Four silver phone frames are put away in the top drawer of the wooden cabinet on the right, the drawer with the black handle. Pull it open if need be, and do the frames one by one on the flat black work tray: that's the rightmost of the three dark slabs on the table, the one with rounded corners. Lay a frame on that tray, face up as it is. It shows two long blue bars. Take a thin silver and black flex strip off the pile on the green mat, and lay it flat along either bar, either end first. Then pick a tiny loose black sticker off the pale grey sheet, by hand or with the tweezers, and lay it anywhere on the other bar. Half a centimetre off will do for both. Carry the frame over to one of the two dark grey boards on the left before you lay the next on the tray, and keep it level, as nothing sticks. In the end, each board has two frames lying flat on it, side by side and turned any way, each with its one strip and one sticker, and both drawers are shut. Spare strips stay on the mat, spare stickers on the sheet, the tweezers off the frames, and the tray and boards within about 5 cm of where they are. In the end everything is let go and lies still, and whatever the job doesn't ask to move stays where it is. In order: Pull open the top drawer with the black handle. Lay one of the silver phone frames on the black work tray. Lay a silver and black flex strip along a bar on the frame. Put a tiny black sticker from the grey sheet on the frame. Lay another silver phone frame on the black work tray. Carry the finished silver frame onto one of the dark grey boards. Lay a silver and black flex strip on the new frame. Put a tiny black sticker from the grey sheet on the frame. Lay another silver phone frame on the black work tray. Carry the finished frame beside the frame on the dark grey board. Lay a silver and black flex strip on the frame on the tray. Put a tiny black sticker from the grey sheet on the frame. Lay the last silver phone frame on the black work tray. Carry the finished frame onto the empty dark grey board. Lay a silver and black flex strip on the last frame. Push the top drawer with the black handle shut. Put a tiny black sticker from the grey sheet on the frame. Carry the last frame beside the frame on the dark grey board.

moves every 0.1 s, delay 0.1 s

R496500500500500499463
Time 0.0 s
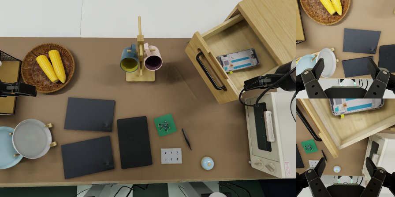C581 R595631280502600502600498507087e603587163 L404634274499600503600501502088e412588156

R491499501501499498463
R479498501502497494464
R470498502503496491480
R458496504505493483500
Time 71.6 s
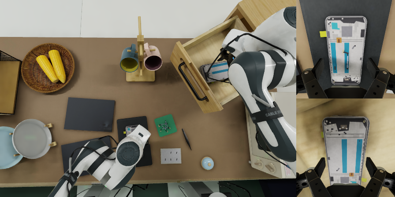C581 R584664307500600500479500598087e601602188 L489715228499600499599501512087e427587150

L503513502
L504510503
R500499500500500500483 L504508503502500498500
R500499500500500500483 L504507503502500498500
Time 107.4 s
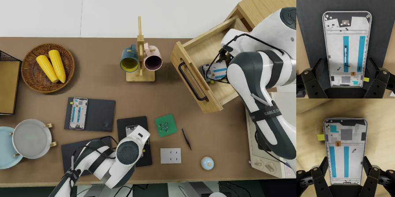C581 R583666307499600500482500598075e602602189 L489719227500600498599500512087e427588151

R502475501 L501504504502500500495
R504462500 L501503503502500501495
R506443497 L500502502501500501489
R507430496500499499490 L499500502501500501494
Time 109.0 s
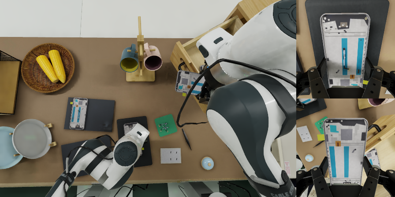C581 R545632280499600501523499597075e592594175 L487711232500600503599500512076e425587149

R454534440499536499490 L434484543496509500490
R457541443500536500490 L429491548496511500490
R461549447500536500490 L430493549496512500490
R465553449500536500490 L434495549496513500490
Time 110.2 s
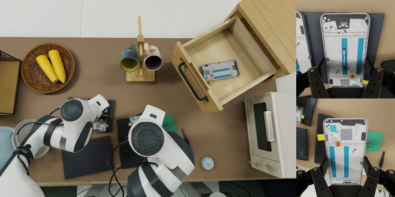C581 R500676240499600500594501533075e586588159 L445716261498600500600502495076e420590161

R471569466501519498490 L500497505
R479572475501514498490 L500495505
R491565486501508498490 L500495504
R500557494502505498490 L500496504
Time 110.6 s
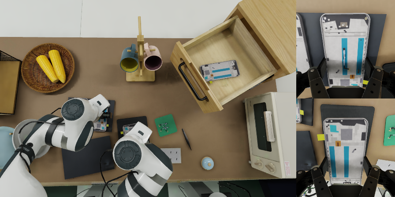C581 R489696229499600499599501516075e581591162 L445717262498600500600502495076e421591163

R505544499502503498490 L500497503
R507534500502502498490 L500498501
R508525500502502498490
R508519500502502498490 L502500498
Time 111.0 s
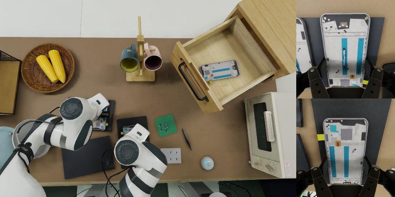C581 R487710228498600498599502514075e577594167 L444716263499600501600501493076e420591163

R509512501503501497490 L503500497
R509507501503501497490 L503500497
R509504501503501497490 L502500498
R509502500502501498490 L501500498
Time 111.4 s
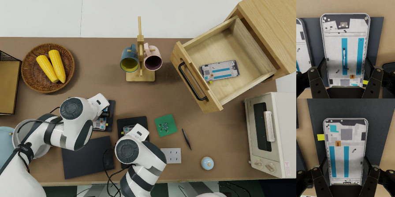C581 R487714228499600498599502514075e576595168 L445716263499600501600501492076e420591163

R509502500502501498490
R509502500502501498490
R508502500502501498490
R506500499
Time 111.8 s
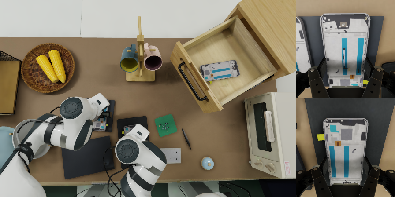C581 R488714228499600499599501513075e576595168 L445716262499600500600501493076e420591163

R505498499
R503497499
R503496499
R502497499
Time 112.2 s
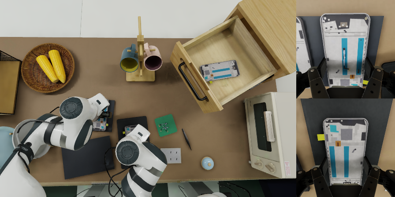C581 R489715228500600500599500513075e576595168 L445716262499600500600501493076e420591163

hold
hold
hold
hold
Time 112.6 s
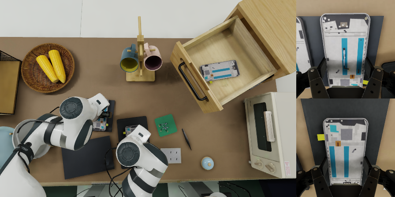C581 R489714228500600500599499513075e577594167 L445716262499600500600501493076e420591163

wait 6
L500501501
L500502501
L501504501
L501506502
R498503501 L501506502
R498505501 L501506503
R498508501 L501505503
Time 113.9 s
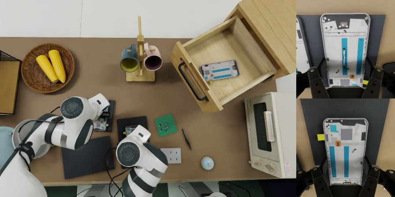C581 R489714228501600500599499513075e576595167 L445718262499600499600501493076e420591164

R497511502 L501504504
R498511502 L501504504
R498510502 L501503504
R499508502 L501503504502500499514
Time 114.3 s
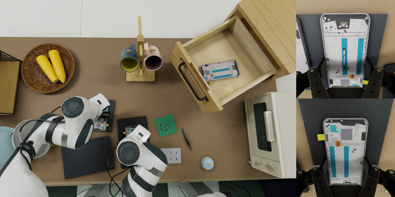C581 R489716228500600500599500513075e576595168 L445718262499600498600501493076e421591164

R499506501 L501503504502500499512
R500505501 L501503504502500499512
R500504501 L501503504
R500504501 L501497504
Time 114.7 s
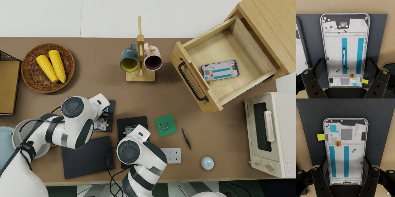C581 R489718228500600499599500513075e575596169 L445719262499600498600500493088e421591164

R501503501 L501492504
R501502501501500499514 L500476503
R501502501501500499513 L500461502
R501502501501500499513 L499448498
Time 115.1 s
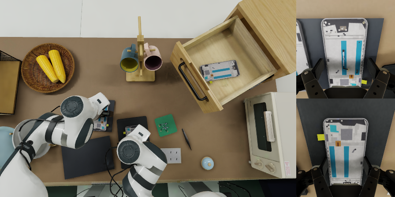C581 R489718228500600499599500512079e575596169 L445716264500600500600500493088e420591164

R500502501501500499505 L498440493
R500497500 L497449491
R500492500 L497461490
R501480501 L497478490
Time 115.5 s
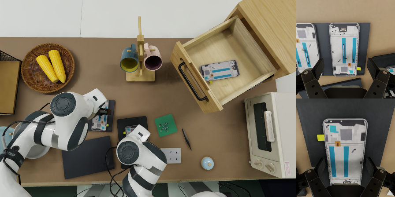C581 R489718228501600500599499512088e575596168 L446702265500600501600500493088e419589158

R504469503 L497490491
R515467508500496500500 L498496492
R527469512499492499500 L498498493
R540478518498482499500 L498497494
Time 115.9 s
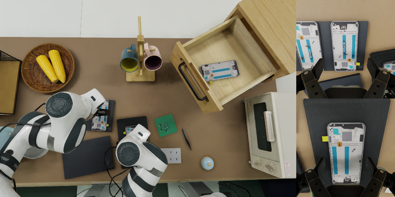C581 R489713230500600503599500514088e577595167 L445698264500600501600500493088e419588155

R549486521497475498500 L498497496
R555492522496467498460 L499497497
R557494522496462499460 L499498498
R554494519496463499460
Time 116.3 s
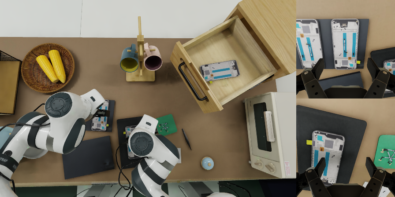C581 R504710241501600504591498542070e582592167 L445697263500600500600500493088e418588155

R550493517496464500460
R542493513496471501460
R537492511497476501465
R527493506497483501477
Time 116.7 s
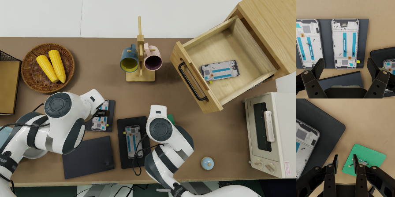C581 R516710249502600503575497566028e586591168 L445697263500600500600500493088e418588155

R520493502497489502492
R511493497497493502500
R506493494497496502500
R503493492498497502500
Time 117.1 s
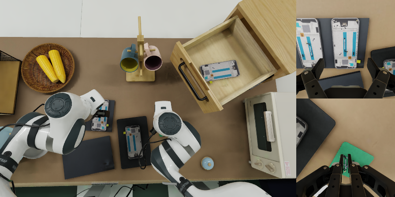C581 R522710252502600503568497573012e588591168 L445698262500600500600500493088e418588155

R502493492498498502500
R502493492498498502500
R501493492498498502500
R502494493
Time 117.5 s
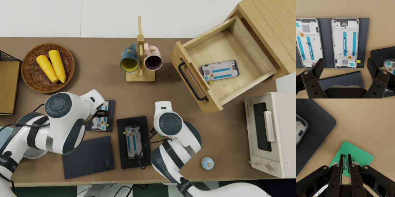C581 R522710252501600502567498574012e588591167 L445698262500600500600500493088e418588154

R502496495
R502498497
R501500498
hold
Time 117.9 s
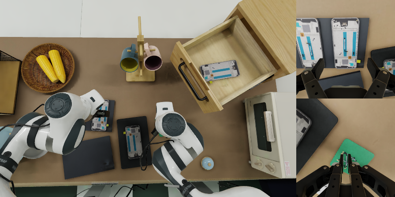C581 R523708251500600502566499575012e589590166 L445698262500600500600500493088e418588154

hold
hold
hold
hold
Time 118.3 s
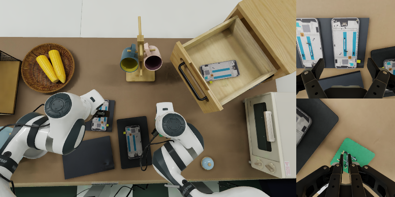C581 R523708250500600501566499575012e589590165 L445698262500600500600500493088e418588154

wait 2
R502501499
R505501497
R514505491
R521508486
R521513486
R516517490
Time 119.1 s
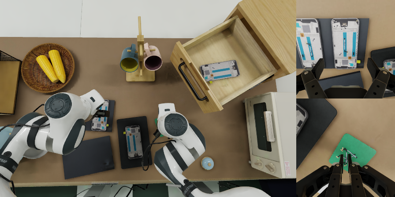C581 R526710248501600499567500575012e589589165 L445698262500600500600500493088e418588154

R508515495
R503514498503500502500
R500508501503500502500
R499505503503500502500
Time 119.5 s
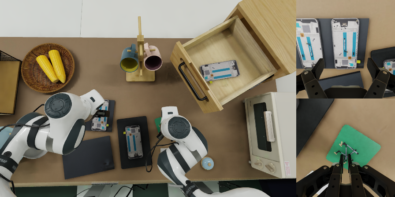C581 R530714245502600498567500575012e590589164 L445698262500600500600500493088e418588154

R499503505503500502500
R498502505503500502500
R498502505503500501500
R498502505503500501500
R499504504
